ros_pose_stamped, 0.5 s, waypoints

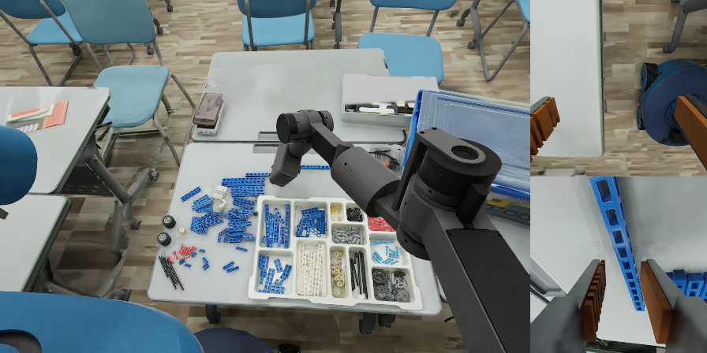R 565 -154 30, 20 39 -90, -97 19 -14, 20. L 305 434 224, -2 -3 -100, 7 -100 2, 68. Camera 79 -212 749, 54 10 -84, 7 -100 -7
right_pose: {position: {x: 0.5645, y: -0.1540, z: 0.0298}, orientation: {x: -0.631, y: 0.743, z: 0.085, w: 0.208}}
right_gripper: {position: 0.0200}
left_pose: {position: {x: 0.3053, y: 0.4341, z: 0.2245}, orientation: {x: 0.999, y: 0.032, z: -0.010, w: 0.013}}
left_gripper: {position: 0.0680}

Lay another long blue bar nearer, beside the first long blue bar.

right_pose: {position: {x: 0.5654, y: -0.1545, z: 0.0184}, orientation: {x: -0.625, y: 0.747, z: 0.084, w: 0.209}}
right_gripper: {position: 0.0208}
left_pose: {position: {x: 0.3052, y: 0.4338, z: 0.2244}, orientation: {x: 0.999, y: 0.032, z: -0.010, w: 0.013}}
